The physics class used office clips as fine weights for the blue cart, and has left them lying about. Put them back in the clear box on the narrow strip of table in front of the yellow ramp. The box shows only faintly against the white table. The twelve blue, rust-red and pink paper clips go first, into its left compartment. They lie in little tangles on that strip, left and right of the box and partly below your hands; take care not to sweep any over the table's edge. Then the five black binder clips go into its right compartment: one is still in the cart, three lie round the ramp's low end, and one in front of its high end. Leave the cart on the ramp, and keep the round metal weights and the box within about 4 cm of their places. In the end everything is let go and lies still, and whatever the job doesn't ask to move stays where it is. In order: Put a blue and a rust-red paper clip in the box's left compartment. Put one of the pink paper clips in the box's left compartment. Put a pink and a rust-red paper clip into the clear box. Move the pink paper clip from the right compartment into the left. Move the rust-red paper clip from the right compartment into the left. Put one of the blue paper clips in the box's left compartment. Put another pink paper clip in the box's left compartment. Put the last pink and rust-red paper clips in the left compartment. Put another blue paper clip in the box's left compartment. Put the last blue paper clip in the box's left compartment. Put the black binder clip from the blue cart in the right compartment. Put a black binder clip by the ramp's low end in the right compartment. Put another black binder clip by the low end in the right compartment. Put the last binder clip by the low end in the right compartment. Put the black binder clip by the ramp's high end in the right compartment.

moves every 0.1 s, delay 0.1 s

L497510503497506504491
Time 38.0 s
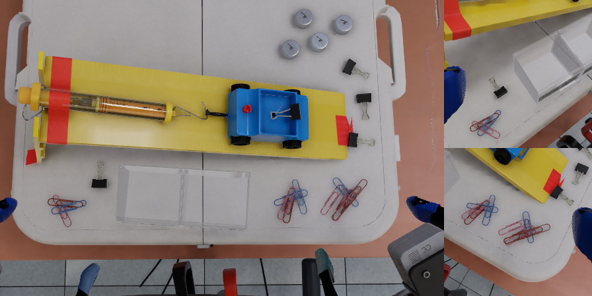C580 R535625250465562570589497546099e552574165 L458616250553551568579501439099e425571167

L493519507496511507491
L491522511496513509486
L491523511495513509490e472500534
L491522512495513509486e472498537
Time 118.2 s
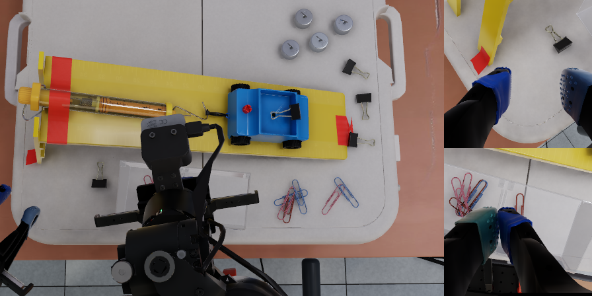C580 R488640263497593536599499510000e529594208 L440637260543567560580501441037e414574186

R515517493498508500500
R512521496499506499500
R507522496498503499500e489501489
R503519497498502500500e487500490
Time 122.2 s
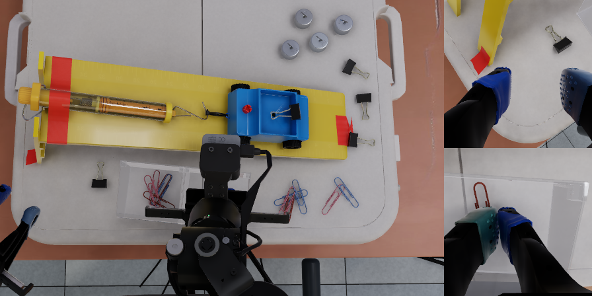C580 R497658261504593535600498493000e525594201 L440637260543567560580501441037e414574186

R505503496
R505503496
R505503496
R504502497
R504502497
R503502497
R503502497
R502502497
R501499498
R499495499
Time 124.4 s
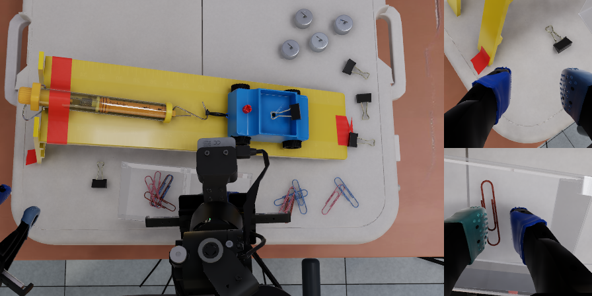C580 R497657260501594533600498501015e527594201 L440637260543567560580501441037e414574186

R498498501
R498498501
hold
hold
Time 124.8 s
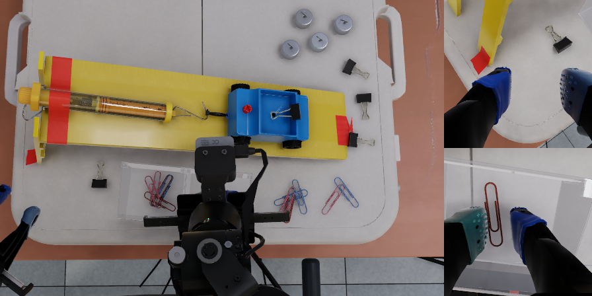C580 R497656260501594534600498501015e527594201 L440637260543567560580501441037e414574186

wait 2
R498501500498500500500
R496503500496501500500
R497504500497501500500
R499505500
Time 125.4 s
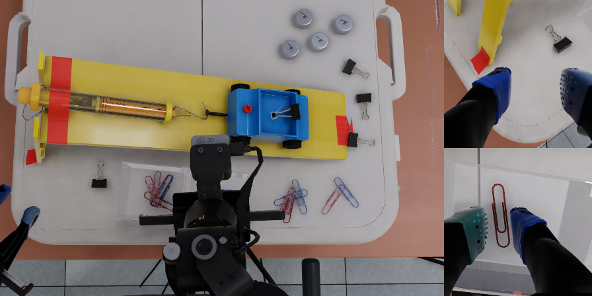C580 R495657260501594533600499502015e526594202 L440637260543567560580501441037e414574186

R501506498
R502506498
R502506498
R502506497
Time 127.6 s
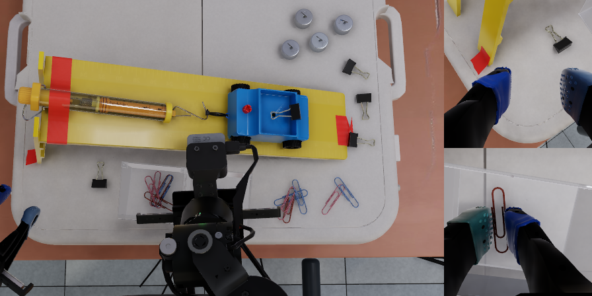C580 R494658260500595532600499502008e525594203 L440637260543567560580501441037e414574186

R500478503502499501500
R497468504503497502500
R495464504503496502500
R494464505503496501500
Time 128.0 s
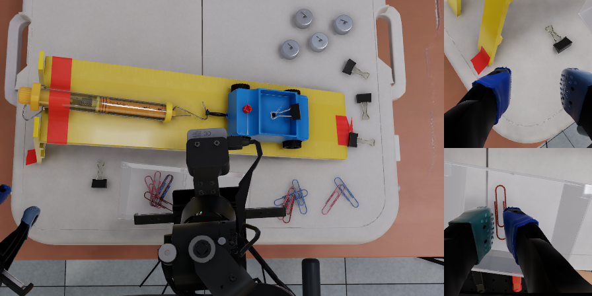C580 R495649260499595531600499504007e528594203 L440637260543567560580501441037e414574186

R482474506504492501500e493500502
R470482508505488502500e485500506
R460492504502487503500
R463499505502487501500
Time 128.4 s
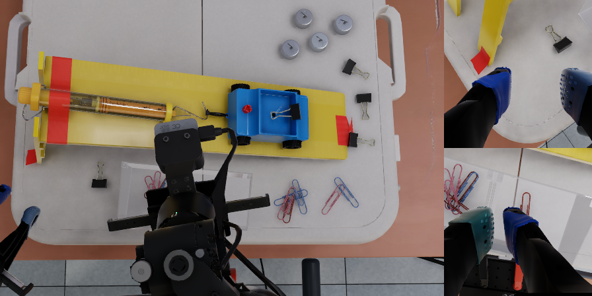C580 R489641261496594534599500513007e527594203 L440637260543567560580501441037e414574186

R475500505503491501500
R483506505502494501500
R487512503501495501500
R488512502500496500500
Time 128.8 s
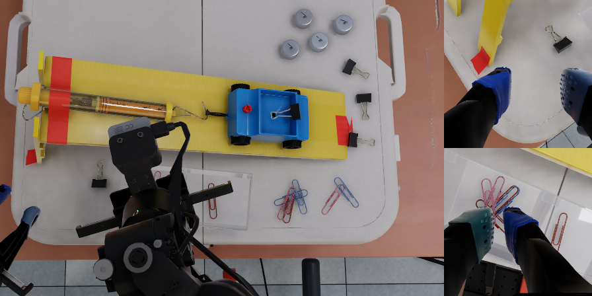C580 R478644263490593535596500527007e522593207 L440637260543567560580501441037e414574186

R493505502e501499509
R495504502501498501500e504499509
R499506505503498500500
R501508502
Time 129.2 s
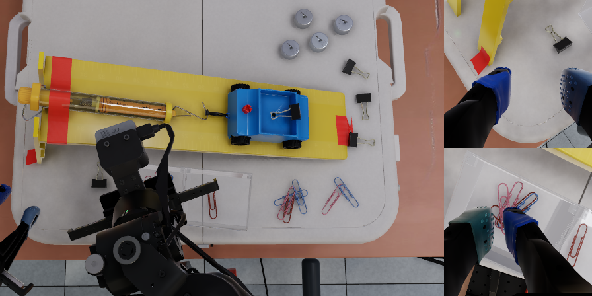C580 R475647263488593535595501531007e521593209 L440637260543567560580501441037e414574186

R499506502500499500500
R498505502
R497505503501498501500
R496505502e502499508
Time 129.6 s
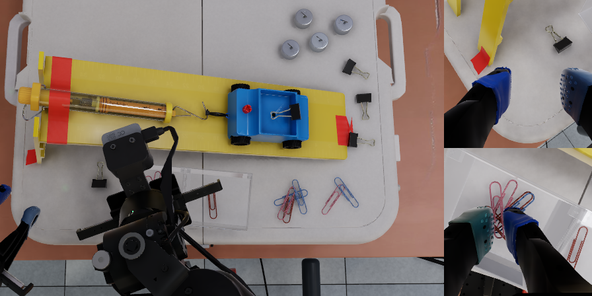C580 R476650263489593534595500531007e521593210 L440637260543567560580501441037e414574186

R497502502e503499508
R500499504
R501498504
R500499502
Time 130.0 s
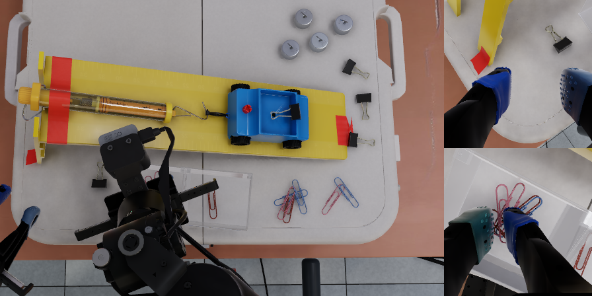C580 R475652263487593534594501533007e521593212 L440637260543567560580501441037e414574186

R500499502
R500499502
R500499502
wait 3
R502482499500502500500
R505466498500504500500
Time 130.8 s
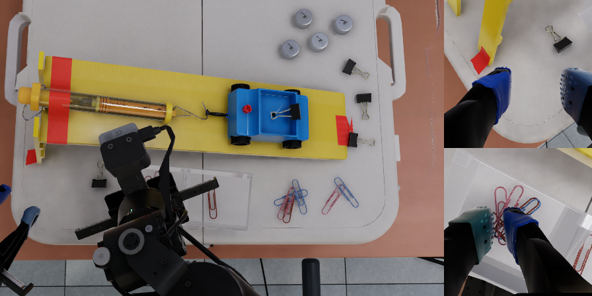C580 R475652263487593535594501533007e521592212 L440637260543567560580501441037e414574186

R514467499501508501505
R526478496499512501505
R535491493498514500506
R537498494498514500500e510503476
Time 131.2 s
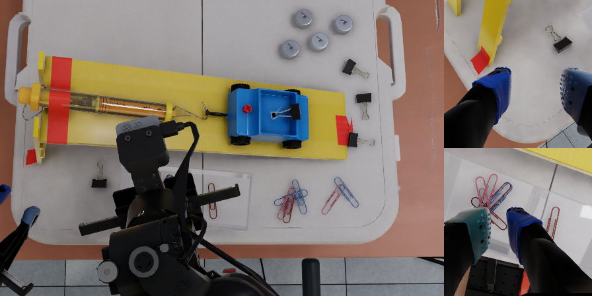C580 R483640262492593535598500520012e527593210 L440637260543567560580501441037e414574186

R526502494498510499500e501503477
R517512492497508500500
R514519492497507501500
R510514495498505500500
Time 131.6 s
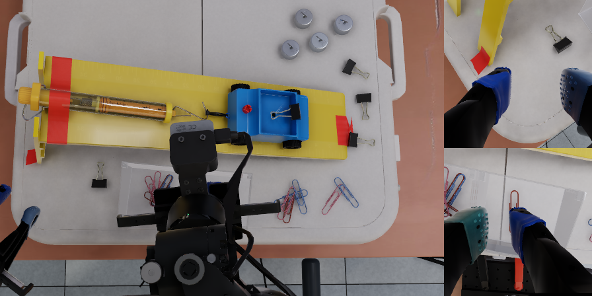C580 R492642261498594535600500506014e529594203 L440637260543567560580501441037e414574186

R505515495498503499500e490501489
R501517498e487500490
R499519494498502500500
R500512495
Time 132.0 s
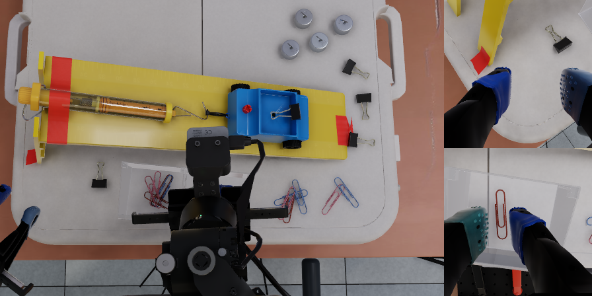C580 R495648261501594535600499502014e527594200 L440637260543567560580501441037e414574186

R499509496
R499509498499502501500
R499510497
R498509497
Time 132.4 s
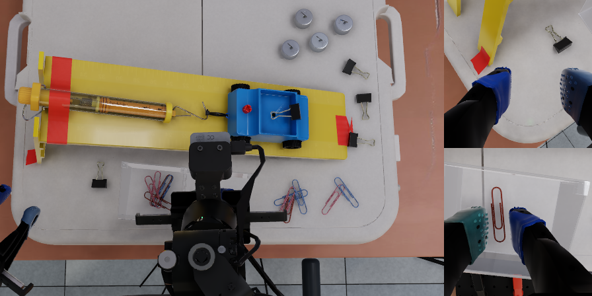C580 R495652260501594534600499500014e526594200 L440637260543567560580501441037e414574186

R498509497
R498508497499501500500
R499507498
R499504499
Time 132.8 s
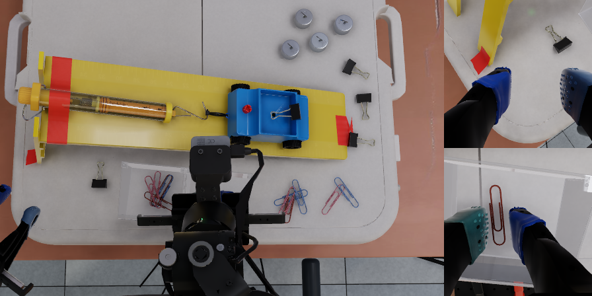C580 R495655260502594534600498499014e525594200 L440637260543567560580501441037e414574186

R499502499
hold
hold
hold
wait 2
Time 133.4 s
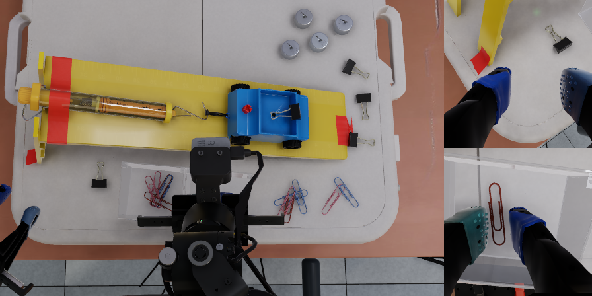C580 R495656259502594533600498499014e524594200 L440637260543567560580501441037e414574186

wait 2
R499502499498498500500
R498505499495496500500
R498505500497497500500
R499504501
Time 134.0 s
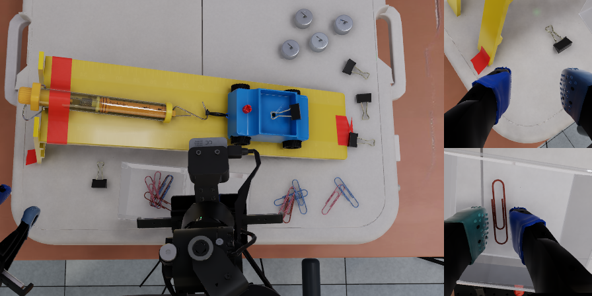C580 R495657259501595530600499501014e524594201 L440637260543567560580501441037e414574186

R500505500
R500505499
R501504499
R502505498
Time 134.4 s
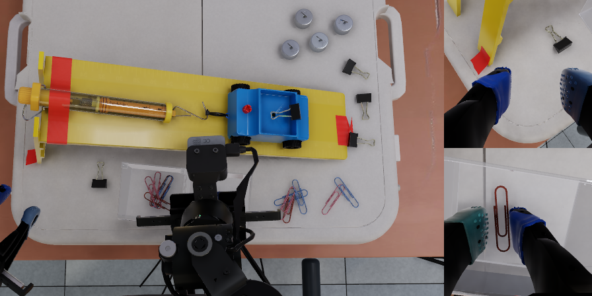C580 R494658260500595531600499502014e524594202 L440637260543567560580501441037e414574186

R503505498499500499494
R502504497498500499494
R503504496
R504504496
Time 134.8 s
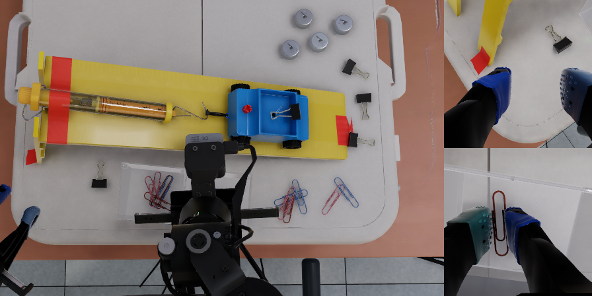C580 R493658261500595532600500502009e523594202 L440637260543567560580501441037e414574186

R504504495
R504504495
R503504496
R503504496
R504504495
R504504495
R504504495
R503504495
R503504496
R503504495
R504504495
R504504495
R504504495
R503504496
R503504495
R504504495
R503504495
R504504495
R503504495
R503504495
R504504495
R503504495
R504504495
R504504497
R503504498
R503504498
R504504497
R504504496
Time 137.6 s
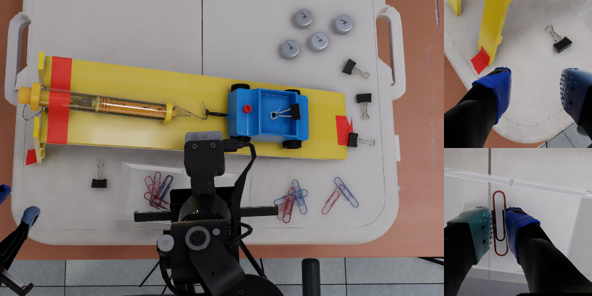C580 R493658261500595532600500502008e523594203 L440637260543567560580501441037e414574186

R504504496
R504504496
R504504496
R504504496
R504504496
R504504496500500499505
R504504496502500499505
R504504494
R503504494
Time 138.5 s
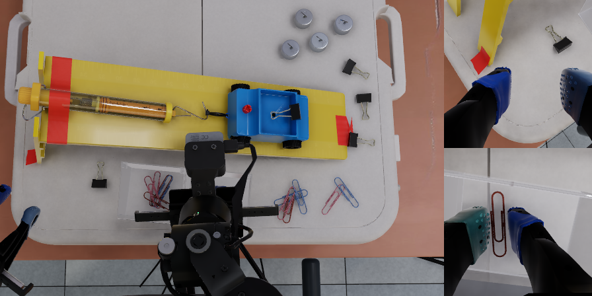C580 R493658262500594534600500502012e523594202 L440637260543567560580501441037e414574186

R503504494
R503504494
R503504494
R503503494
R503503494
R503504494
R503504495
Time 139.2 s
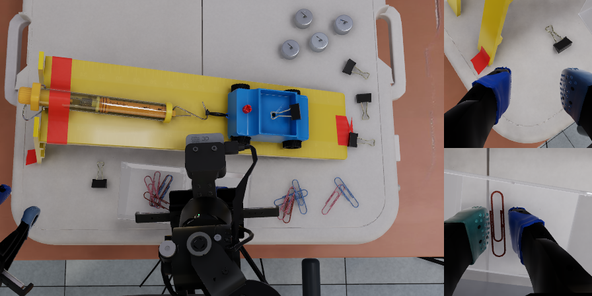C580 R494658261500594535600499502013e523594202 L440637260543567560580501441037e414574186

R503503495
R503503495
R502503495
R502503495
R503504496
R503504496
R503504496
R503504496
R503504496
R503504496
R503504496
R503504496
R503504496
R503504496
R505504496498500500507
R506504496498500500507
R505504496498500499493
R504504495498501499491
R503504495498501499495
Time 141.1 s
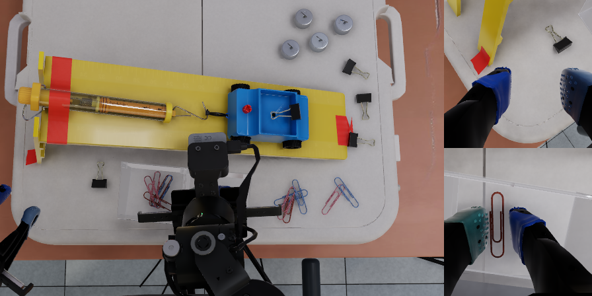C580 R494658262499594535600500503012e524594202 L440637260543567560580501441037e414574186

R503504495
R503504495
R503504495
R503504495
R503504495
R503504495
R503504495
R503504495
R503504495
R503504495
R503504495
R502501496
R502498497
R501493498
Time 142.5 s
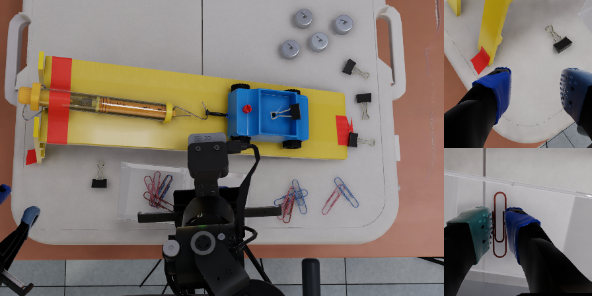C580 R494658261500594534600500503009e524594202 L440637260543567560580501441037e414574186

R501488501
R500482505
R498477509504499501500
R497483509504499501500
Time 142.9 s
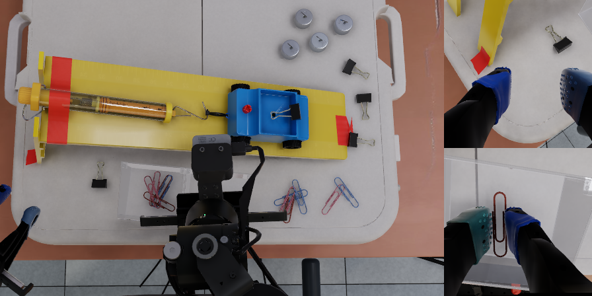C580 R496655259501595530600499502009e525594201 L440637260543567560580501441037e414574186

R497491506503500501500
R498495505
R498495505
R498495505
R498495505
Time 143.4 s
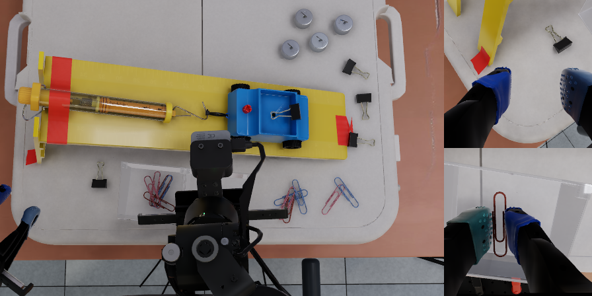C580 R496653260500595531600499502009e526594201 L440637260543567560580501441037e414574186

R499497504
R499498504
R499498502
hold
hold
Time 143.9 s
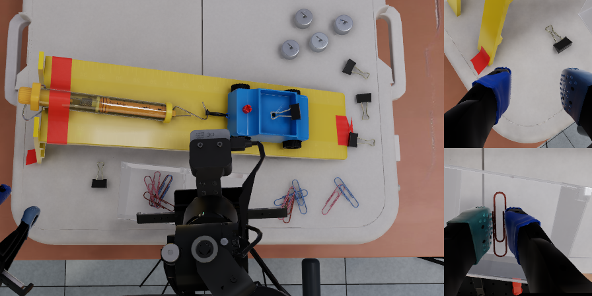C580 R495652261500595532600499502009e526594201 L440637260543567560580501441037e414574186

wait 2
R498487502500498500500
R496474503501497501500
R490470506502495501500
R485473505502493501500
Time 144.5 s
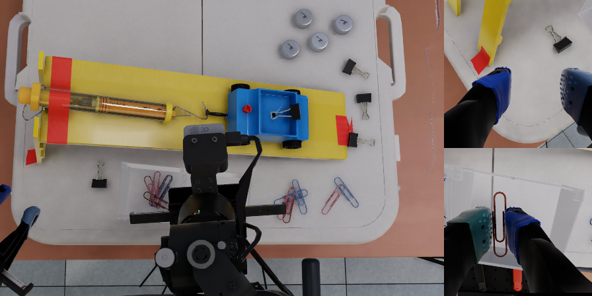C580 R494646261499595532600500505009e527594202 L440637260543567560580501441037e414574186

R476483505502490501500
R469491504503488501500
R466500502502487501500
R469506501502487500500
